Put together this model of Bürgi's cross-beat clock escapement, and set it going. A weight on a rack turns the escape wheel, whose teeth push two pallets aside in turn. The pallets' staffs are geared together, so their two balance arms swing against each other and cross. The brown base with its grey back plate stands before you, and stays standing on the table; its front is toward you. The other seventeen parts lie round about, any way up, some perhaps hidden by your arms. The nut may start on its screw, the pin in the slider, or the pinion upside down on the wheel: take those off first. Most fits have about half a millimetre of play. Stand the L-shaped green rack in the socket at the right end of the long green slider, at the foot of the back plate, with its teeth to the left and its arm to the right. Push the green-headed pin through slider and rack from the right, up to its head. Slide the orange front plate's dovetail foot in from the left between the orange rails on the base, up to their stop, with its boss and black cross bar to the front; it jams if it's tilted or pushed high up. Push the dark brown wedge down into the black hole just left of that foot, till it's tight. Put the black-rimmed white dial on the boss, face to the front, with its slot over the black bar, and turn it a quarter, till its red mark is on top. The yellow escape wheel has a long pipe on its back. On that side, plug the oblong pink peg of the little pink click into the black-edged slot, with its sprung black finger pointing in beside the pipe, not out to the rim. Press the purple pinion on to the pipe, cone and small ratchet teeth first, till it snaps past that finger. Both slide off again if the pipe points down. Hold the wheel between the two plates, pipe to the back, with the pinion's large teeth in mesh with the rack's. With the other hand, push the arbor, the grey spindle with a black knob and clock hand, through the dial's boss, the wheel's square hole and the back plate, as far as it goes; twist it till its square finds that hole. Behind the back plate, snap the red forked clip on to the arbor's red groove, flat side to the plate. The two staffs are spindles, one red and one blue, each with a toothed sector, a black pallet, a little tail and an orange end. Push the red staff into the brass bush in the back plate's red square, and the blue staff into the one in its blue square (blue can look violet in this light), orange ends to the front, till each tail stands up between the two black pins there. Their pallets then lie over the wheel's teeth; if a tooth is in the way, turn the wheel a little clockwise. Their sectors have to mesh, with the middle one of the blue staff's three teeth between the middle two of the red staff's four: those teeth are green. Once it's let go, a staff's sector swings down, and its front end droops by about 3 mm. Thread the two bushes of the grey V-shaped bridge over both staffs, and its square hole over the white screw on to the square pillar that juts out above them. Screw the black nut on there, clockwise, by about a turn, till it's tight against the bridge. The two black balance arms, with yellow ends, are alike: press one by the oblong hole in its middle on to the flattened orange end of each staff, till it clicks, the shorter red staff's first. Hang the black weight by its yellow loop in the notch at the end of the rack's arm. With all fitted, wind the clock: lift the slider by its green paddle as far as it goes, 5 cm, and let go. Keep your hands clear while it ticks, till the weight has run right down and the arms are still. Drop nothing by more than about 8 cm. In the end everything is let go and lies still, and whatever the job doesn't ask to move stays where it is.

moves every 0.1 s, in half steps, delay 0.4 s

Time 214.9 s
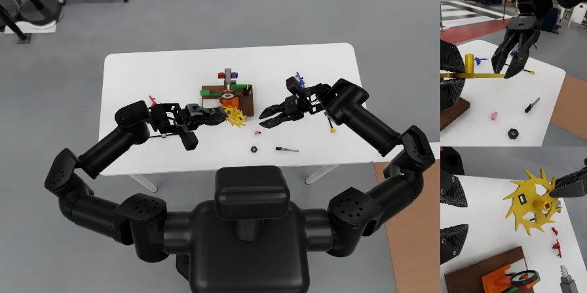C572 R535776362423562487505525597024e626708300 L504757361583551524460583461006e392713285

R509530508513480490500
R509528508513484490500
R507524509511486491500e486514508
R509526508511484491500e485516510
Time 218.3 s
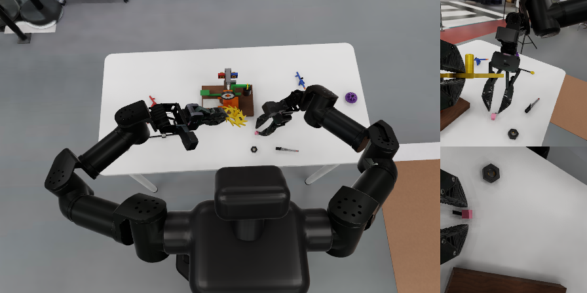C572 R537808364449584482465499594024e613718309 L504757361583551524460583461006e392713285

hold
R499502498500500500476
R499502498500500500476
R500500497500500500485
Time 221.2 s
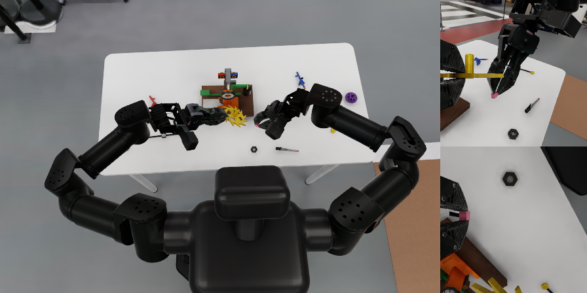C572 R534786363457590508420458544012e624706304 L504757361583551524460583461006e392713285

R496470501526470510490
R497472502526468510490
R495472504524468511490
R495472504523468513490
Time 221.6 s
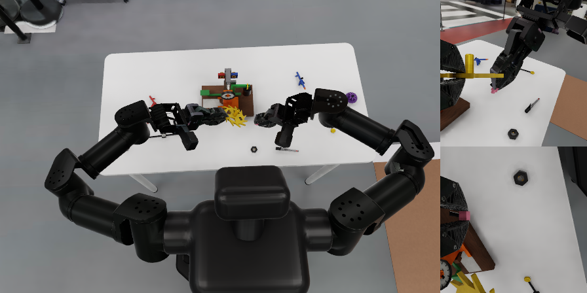C572 R533781363449585515416447516012e627705301 L504757361583551524460583461006e392713285

R495472504521468511490
R495472504520468510490
R495476504516474510490
R494480505512478509490
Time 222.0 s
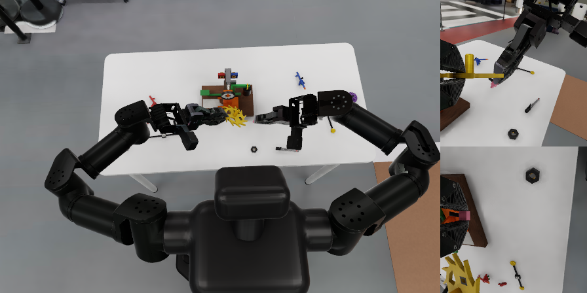C572 R531776363438577516422440485012e628703300 L504757361583551524460583461006e392713285

R494480502513474507490
R490476503515470509490
R488474501515466509490
R488472501516464508490
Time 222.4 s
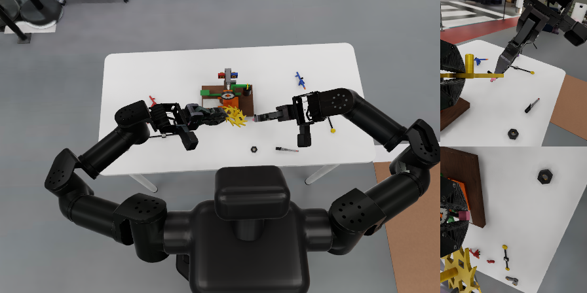C572 R531772363430571511431438462012e628701301 L504757361583551524460583461006e392713285

R487472503516462508490e479502525
R487474503515462506490e477502526
R483474501514462504490
R487474500514460504490
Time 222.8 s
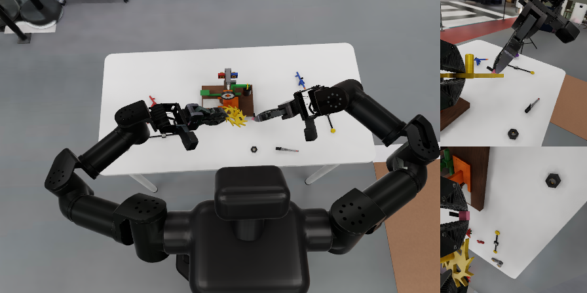C572 R529768363424566501447440440012e625700305 L504757361583551524460583461006e392713285

R486476501514460502490
R487480503514462499490
R486476501516462500490
R488478501516462498490
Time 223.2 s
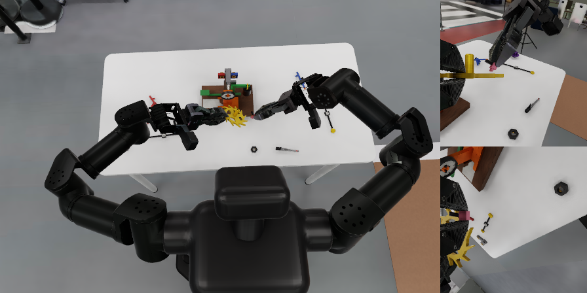C572 R528763363424563485470445422013e621699310 L504757361583551524460583461006e392713285

R488480501516462495490
R486480501518460494490
R486480501518462494490
R486480501519464492490
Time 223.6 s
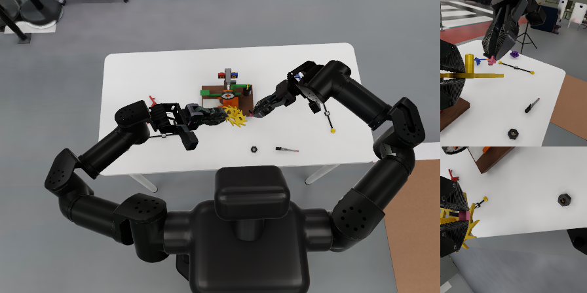C572 R527760363431567472493455411013e615696316 L504757361583551524460583461006e392713285

R488482501518466491490
R488482501518466491490
R486490501518470491490
R482494499517476492490
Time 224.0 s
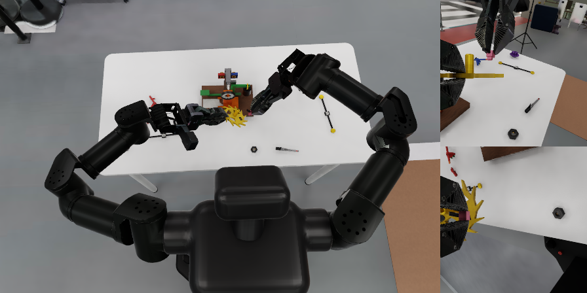C572 R525756364444574463517467407013e609692321 L504757361583551524460583461006e392713285

R473510491509484495490e479478512
R464522487504492499490e479486512
R481516492
R492502493
